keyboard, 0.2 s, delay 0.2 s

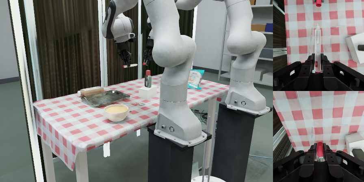R 68 302 1601, -32 91 -25, 60 -1 -80, 14. L -59 293 1504, 20 97 15, 62 0 -79, 14. Camera 468, 0 30 95, 100 0 0

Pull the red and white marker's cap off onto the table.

R> w1 x13 L> s1 x14
